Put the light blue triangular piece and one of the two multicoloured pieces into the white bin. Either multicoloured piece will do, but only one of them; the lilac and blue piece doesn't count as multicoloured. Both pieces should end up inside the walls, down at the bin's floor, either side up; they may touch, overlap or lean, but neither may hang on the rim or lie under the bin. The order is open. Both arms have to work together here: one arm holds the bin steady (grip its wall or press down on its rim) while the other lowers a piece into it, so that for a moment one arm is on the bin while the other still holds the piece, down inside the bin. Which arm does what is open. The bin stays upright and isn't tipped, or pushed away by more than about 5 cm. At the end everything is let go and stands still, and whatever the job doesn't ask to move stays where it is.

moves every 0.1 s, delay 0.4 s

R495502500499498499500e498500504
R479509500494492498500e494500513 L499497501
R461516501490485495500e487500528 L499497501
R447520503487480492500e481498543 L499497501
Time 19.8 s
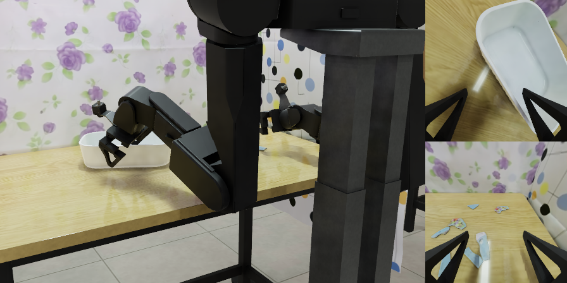C515 R543577597451532581585500552099e614578500 L444584534470584545544470585099e504579459

R445523501485476488500e479494552 L499498501
R449522499486473484500e479490556
R457518500488473482500e478485557
R468514501491475481500e479482555
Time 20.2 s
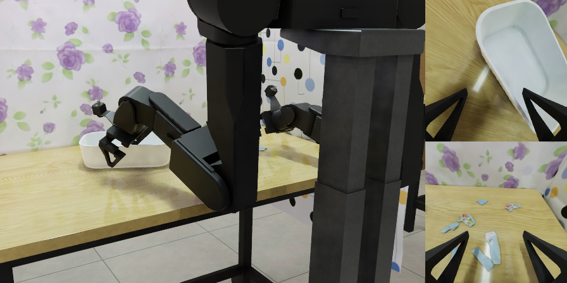C515 R530582596439546565574503567099e609577509 L444584534470584545544470585099e504579459

R480510503493478481500e481479550
R490507505495481483500e485480542
R496504507497486486500e488482533
R500503506498492491500e493488521
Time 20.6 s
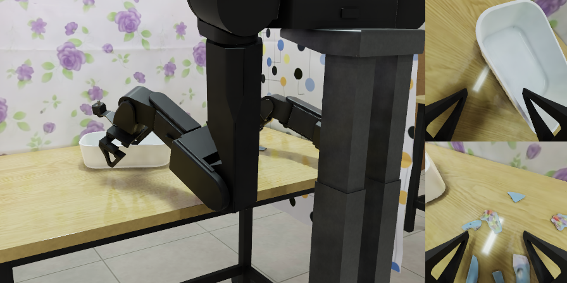C515 R511588594435570529543502590099e601573529 L444584534470584545544470585099e504579459

R501503503499497496500e498494509
R502504501
R502502500
R502502501
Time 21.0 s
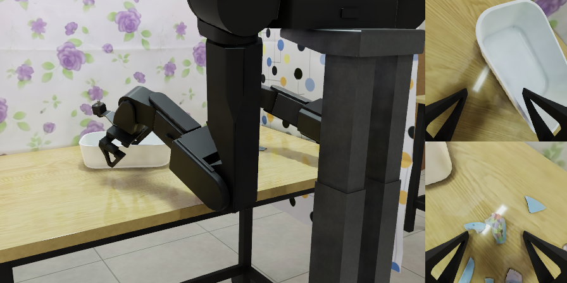C515 R508589595445582513523500597099e595567542 L444584534470584545544470585099e504579459

hold
hold
hold
hold
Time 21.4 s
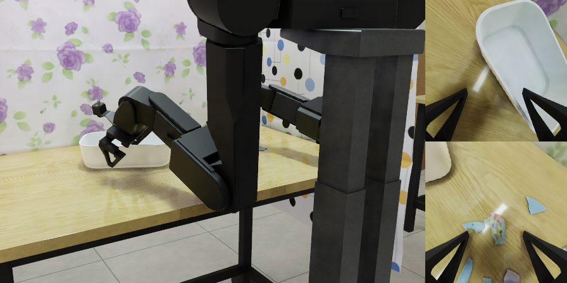C515 R508589595446583512523500597099e595566543 L444584534470584545544470585099e504579459

hold
hold
hold
R501502500500500500495 L500489500500505502500
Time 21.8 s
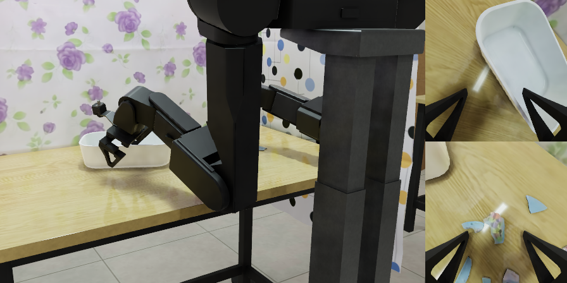C515 R508590595446583512523500597099e595566544 L444584534470584545544470585099e503579459

R502504500500500500495 L500477500500510504500
R503506500500500500490 L492466502501514507500e458497487
R503507500500500499490 L487462505501517509500e447493487
R503508499500500499490 L475470510500518512495
R502507498500499500490 L472480517501517509495
R502508498500500499490 L469491518499516508490
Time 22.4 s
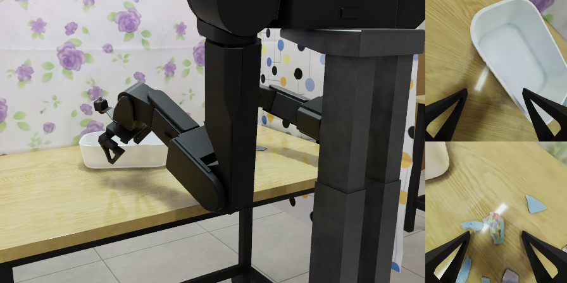C515 R508590596446583512522500597090e595566544 L445579534476584549555470578099e497578457

R503509498499500499490 L465499518498515507490e447479494
R502508497499500499490e505500501 L474503511498509504490e459483492
R502508498500500499490 L473504509496510505490
R502507498500500499492 L474503517498515504490
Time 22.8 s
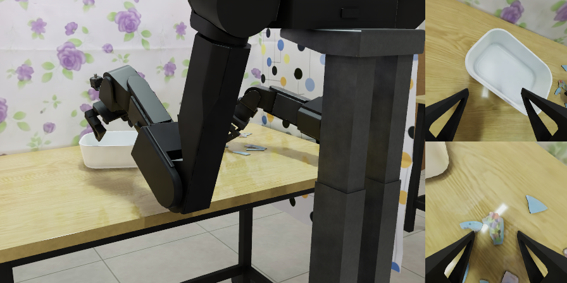C515 R509591596445583512522500598073e596566544 L436569540478580556577479560091e478574454

R502506498 L475501513498509504490
R501507497 L472504509498509505490e465477496
R501508497 L477510514498515506490e464473495
R501510497 L475525505495515507490
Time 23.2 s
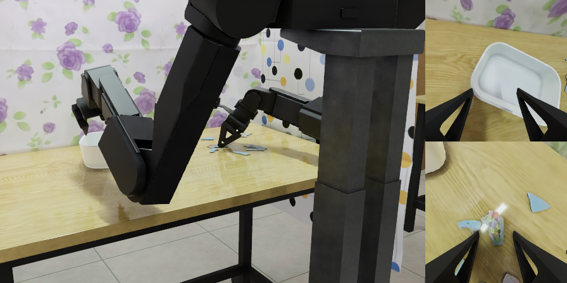C515 R509593596446583512522500598058e597565545 L427569546484579560589485543074e463567451

R502511497 L480526503497513505490
R502509497500500499495 L493533499496512504491
R502509496499500499495 L498533498497510502500
R503497497499500500490 L497519496497505501500
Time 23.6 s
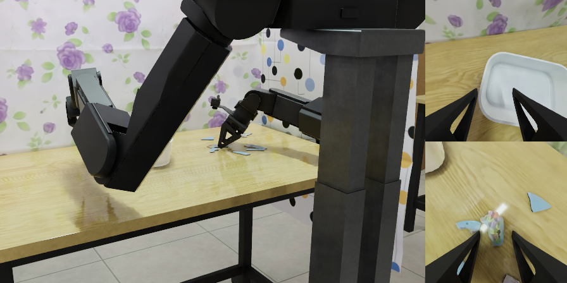C515 R509594596446583512522500598058e597565545 L417570551488577563597495524058e451559451

R503488497500500501490 L495509495
R502484498501500502490 L496501499
R500481499502500504490 L497501500
R500483500502501505490 L497500500
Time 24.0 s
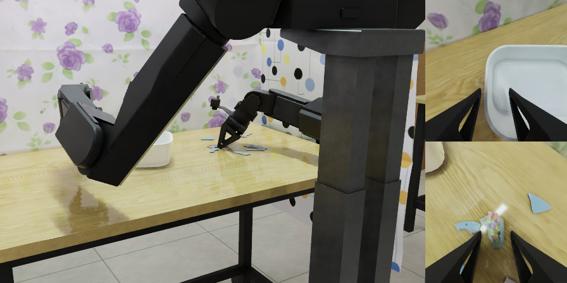C515 R508594596445583512521500598049e597565545 L417581552494578562599499510050e447555449

R501485500501501504490 L498499499
R502488499501501503490
R502490499502501504490
R502490499501500504490
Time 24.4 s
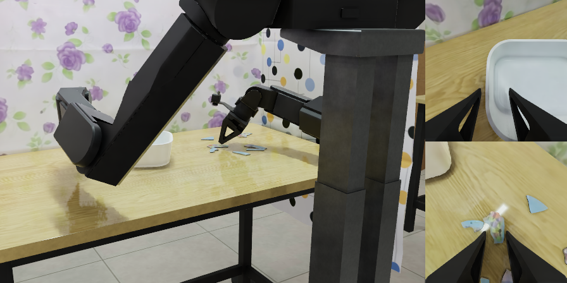C515 R508589596443581512521500598032e597565545 L416581551494579561599499510050e446555449

R503492498500500503490e508500500
R504494498501501502492e508500500
R503495498502500501494
R499498495501499501495
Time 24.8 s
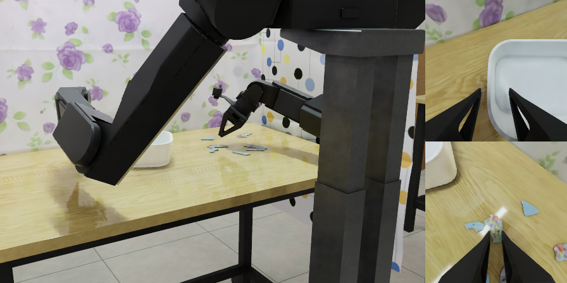C515 R508584596440579513521501598016e598565545 L416581551494579561599499510050e446554449

R498500494
R499500495
R499500495
R499500495
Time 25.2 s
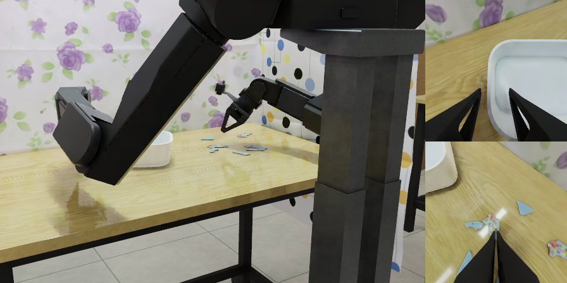C515 R509582597439578514522500597000e599565546 L416581551494579561599499510050e446554449

R499500495
R500502495
R500502497
R500501498
hold
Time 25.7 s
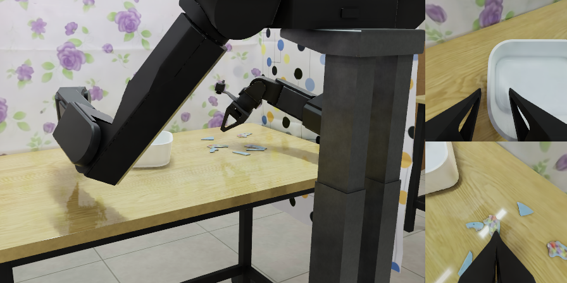C515 R509582596439578514522499598000e599565546 L416581551494579561599499510050e446554449

hold
R500504500500500500540
R500506500500500500540
R501512500499501497540
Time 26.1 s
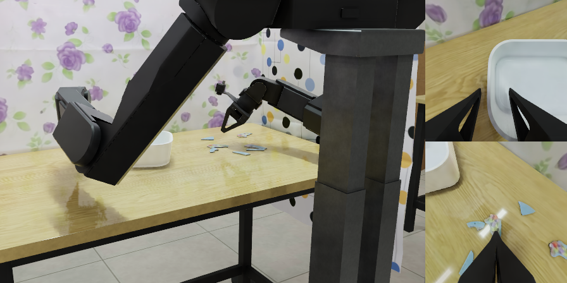C515 R509582596439578514522500598000e600565545 L416581551494579561599499510050e446554449

R501516500498500495526
R501518500498500494513
R502518502498501494505
R500515502499501495500
R499513502499501495500
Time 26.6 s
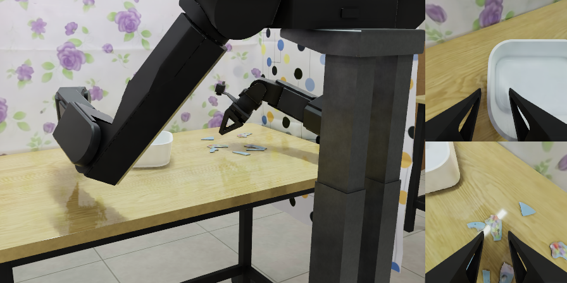C515 R509584595439578514521500598052e600565545 L416581551494579561599499510050e446554449

R497511501498500497500 L499501500500500500495
R497510502 L497502500501500500495
R497508503 L496502500500500500490
R498506503 L495504499499499500490
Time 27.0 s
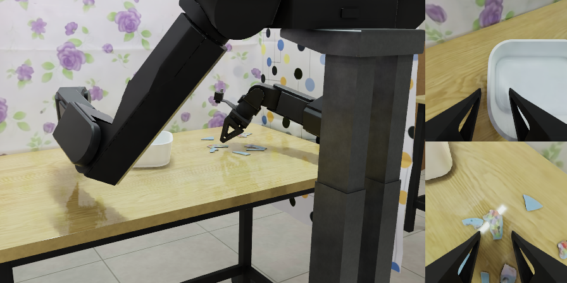C515 R510590595445582513522499598056e600565545 L416581551494579561599499510050e446554449

R498505502 L496503500500499500490
R498506502 L497504499500500500490
R498507502 L497505499499500500490
R498507502 L497505498499499500490
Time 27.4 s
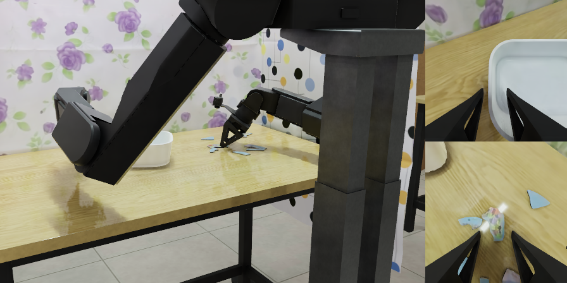C515 R510593595445583512522500598056e599565545 L415581551494579562599500510036e446554449

R498507502 L498503500500499500490
R499509502 L499504500500500500490
R499509501499500498495 L500504499499500500492
R500509501499500497495 L499504499499499500494
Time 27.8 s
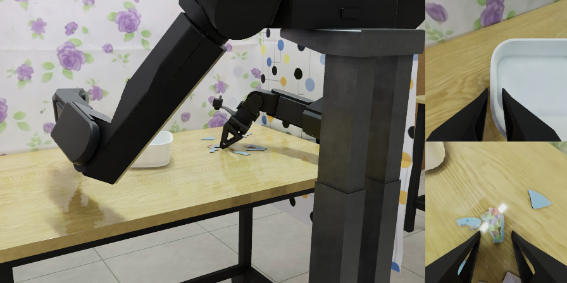C515 R510594595445582513522500598056e599565545 L414582551494579562599499510021e446554449

R500508501499501497490 L499504499499500500495
R501508502499501497490 L500505498499500500495
R501509502499501497490e500497504 L500504499499499500495
R502508503499501497490 L500504498499500500495
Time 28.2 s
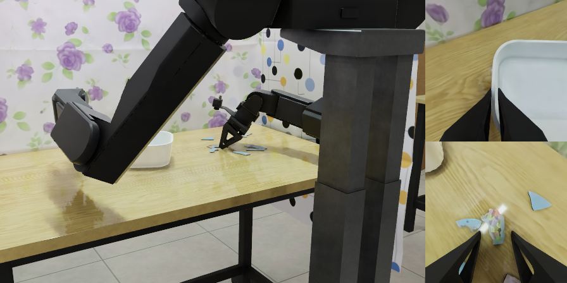C515 R509594595444582512521499598052e599565545 L414582552494578562599500510008e446554449

R500500500500500500490 L500500500500500500505
R500500500500500500490
R500501500500500500490
R501503500500500499490
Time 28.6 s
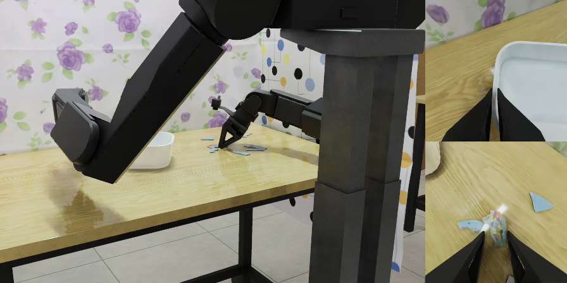C515 R509594595444582512521499598036e599565545 L414582552494578562599500510008e445554449

R502503501499501499490
R501502501499501499495
R502504500500500499495
R502506499500500499495
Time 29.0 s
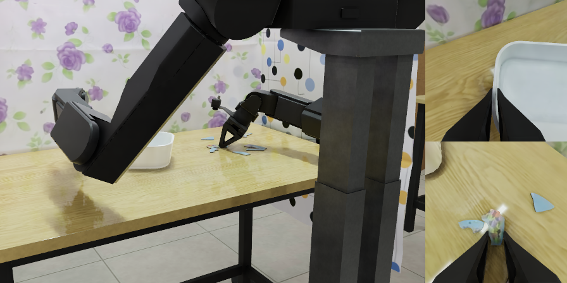C515 R508594594444582512521499598026e599565545 L414582552494578562599500510008e445554449

R502507499499501500505
R503508498
R503508498
R504507498
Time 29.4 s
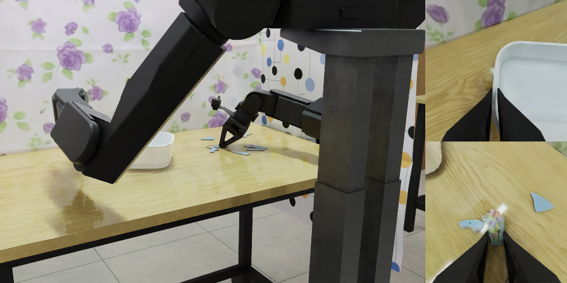C515 R508594594444582512521499598026e599565545 L414582552494578562599500510008e445554449

R503495500500500500500
R502482501
R500472502500501504500
R497461505502501508500
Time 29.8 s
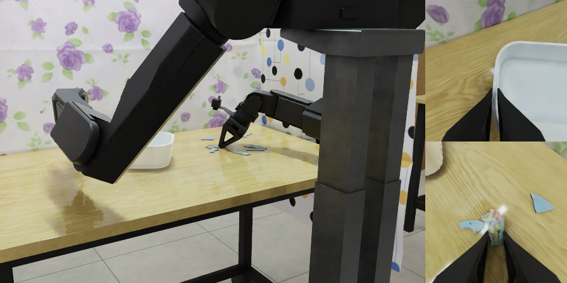C515 R508594594443581513521499598026e599565545 L414582552494578562599500510008e445554449

R499472506502501506500
R500486506502501503500
R500494505
R500494504
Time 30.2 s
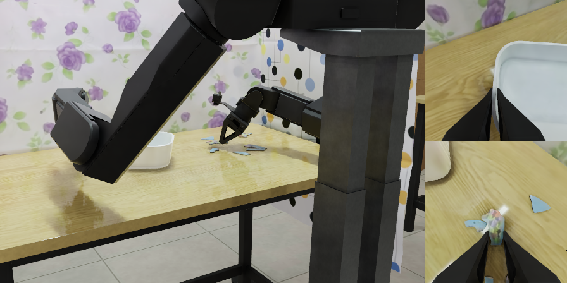C515 R509587593441580511520502598026e599565545 L414582552494578562599500510008e445554449

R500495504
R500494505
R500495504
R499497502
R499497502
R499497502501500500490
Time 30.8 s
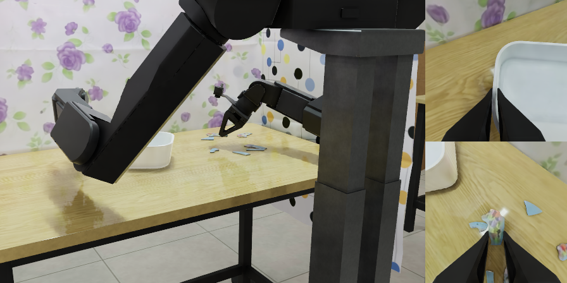C515 R508584594439579512521501598026e599565544 L414582552494578562599500510008e445554449

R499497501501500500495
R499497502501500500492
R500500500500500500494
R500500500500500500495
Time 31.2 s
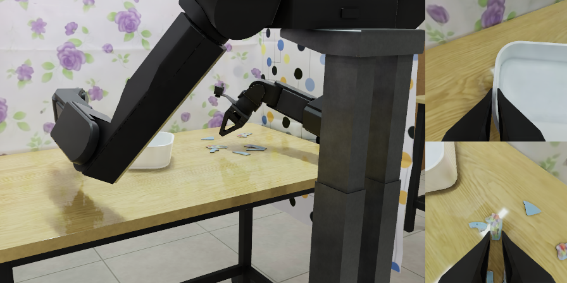C515 R508584594439578512521501598016e599565544 L414582552494578562599500510008e445554449

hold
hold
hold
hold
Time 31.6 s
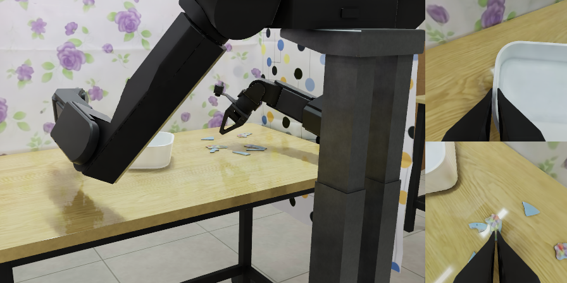C515 R508583594439578513521501598000e599565545 L414582552494578562599500510008e445554449

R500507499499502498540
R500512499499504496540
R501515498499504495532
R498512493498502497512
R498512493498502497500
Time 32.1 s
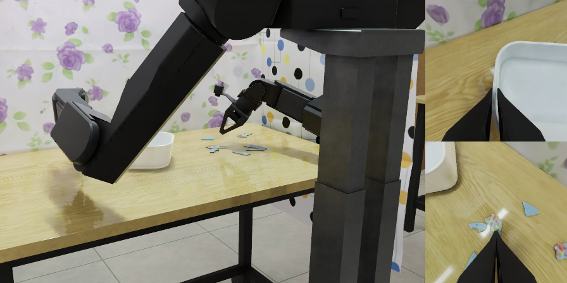C515 R508583595439578513522501598013e599565545 L414582552494578562599500510008e445554449

R499515493498502497500
R498517491497502497500
R499519490497502496500e500502497
R499519489497501496500e501502497
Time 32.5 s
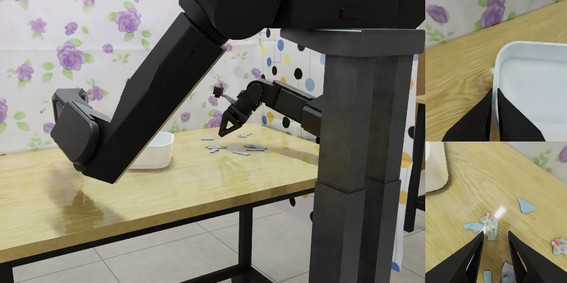C515 R509585597443581518528499596044e598566544 L414582552494578562599500510008e445554449

R501517490497500496500
R503514493497500497500
R503514493498500497500
R503514494498500498500
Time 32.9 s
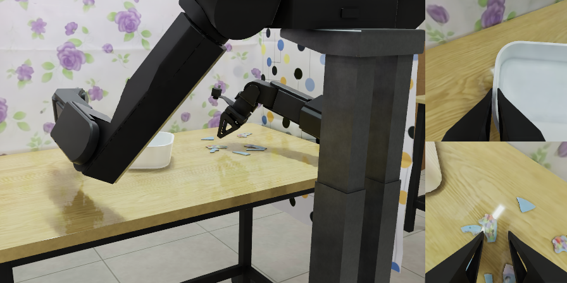C515 R508586596446582519531499595044e597566544 L414582552494578562599500510008e445554449

R503514493498500498500
R503514492497499498500
R502512494498499498500
R501506498
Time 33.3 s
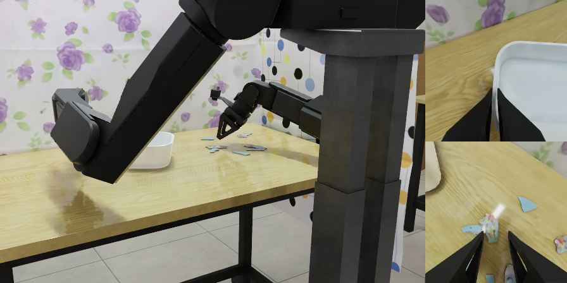C515 R508586596446582520532498595044e597566544 L414582552494578562599500510008e445554449

R500502499
hold
hold
hold
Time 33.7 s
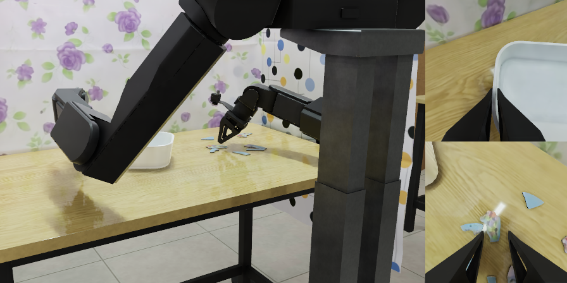C515 R509590595448583518532500595044e598566543 L414582552494578562599500510008e445554449

hold
hold
hold
R498503499
R497506499500499500500
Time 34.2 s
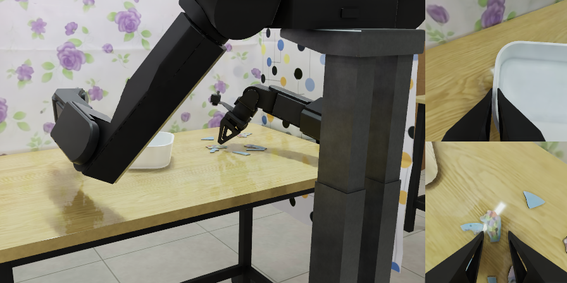C515 R509590594448583518532500595044e598566543 L414582552494578562599500510008e445554449

R497508498
R497507499499499499500
R498505499
R497503500
R497501500
R498503500
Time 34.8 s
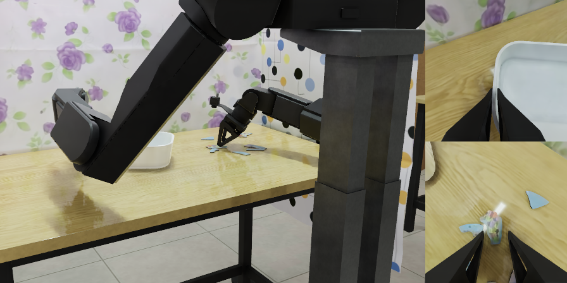C515 R508593594448584517530500595044e597566543 L414582552494578562599500510008e445554449

R498505500
R499507499
R499509499
R500511499
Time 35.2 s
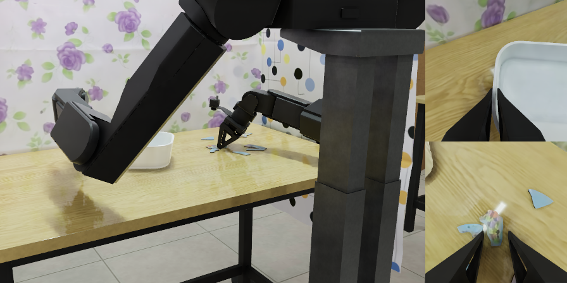C515 R508594594448584517530500595044e597566543 L414582552494578562599500510008e445554449

R501511498
R502511498
R502511498
R502511498
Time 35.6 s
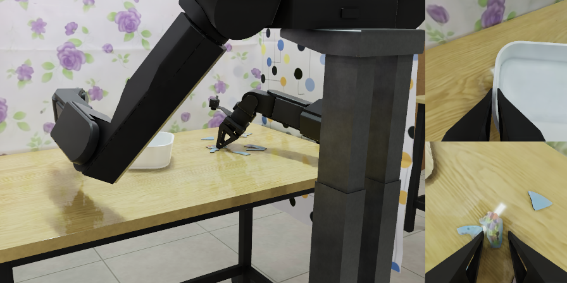C515 R507594595446582517530499595044e597566543 L414582552494578562600500510008e445554449

R501511498
R501511498
R502511498
R502511498
R502511498
R502511498
R501511498
R502511498
R502511498
R501510499498500498495
R500510499498500498495
R501510500498501498490
R501510500498501498490
R502509500498501498490
R503509501498501497490
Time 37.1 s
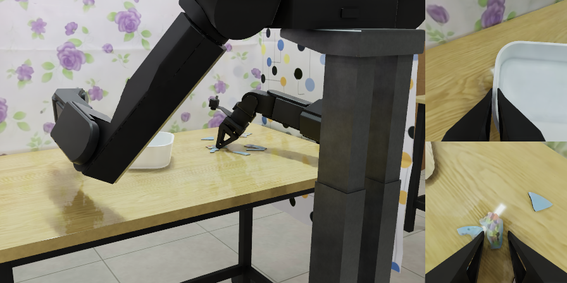C515 R507594594446582517529499596038e597566543 L414582552494578562600500510008e445554449

R503508502498502497490
R503508502498502498490
R504509502499501498495
R504509502499501498495
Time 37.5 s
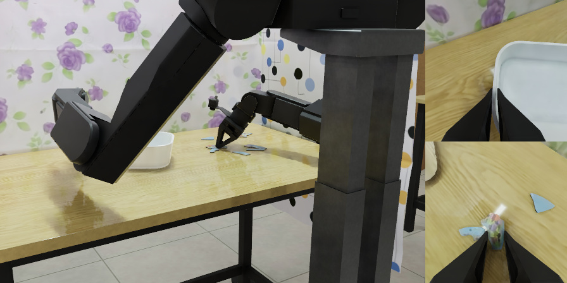C515 R506594594445582517528499596029e597566543 L414582552494578562600500510008e445554449

R504509501499501497495
R504508501499501497505
R504508501
R504508501
